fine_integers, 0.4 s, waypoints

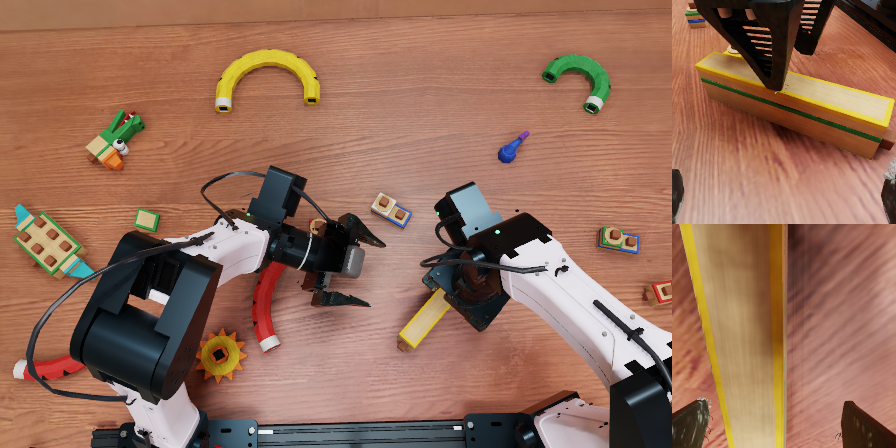R 198 -145 64, -4 10 -99, -70 -71 -5, 62. L 238 -21 80, -24 -89 -38, -96 28 -6, 91. Camera 19 24 908, 34 1 -94, -2 -100 -1
19762,-14520,6401,-28342,11518,1121,6181,23774,-2117,7955,12067,-16845,8860,9143

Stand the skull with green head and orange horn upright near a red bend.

21545,-14310,12130,-27940,11034,144,6220,27476,2919,9968,13507,-17104,9599,9180
